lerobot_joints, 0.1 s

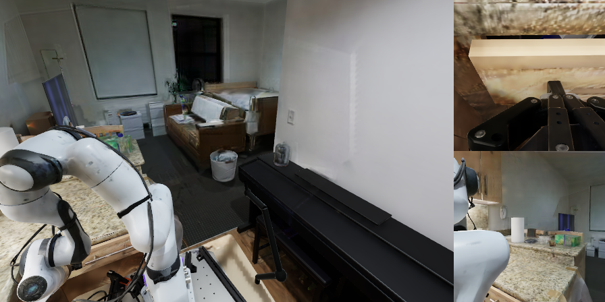R joints 72 32 -6 -139 -105 137 -9, 303 356 -88, 76 -1 -65, -1 -100 0, 0. Camera -576 45 757, 80 -43 -41, -47 -88 0
{"j1.pos": 72.2, "j2.pos": 32.2, "j3.pos": -6.0, "j4.pos": -139.1, "j5.pos": -105.2, "j6.pos": 136.5, "j7.pos": -8.8, "grip.pos": 0}

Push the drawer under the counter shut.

{"j1.pos": 72.7, "j2.pos": 35.6, "j3.pos": -7.5, "j4.pos": -136.6, "j5.pos": -108.2, "j6.pos": 132.0, "j7.pos": -6.2, "grip.pos": 0}
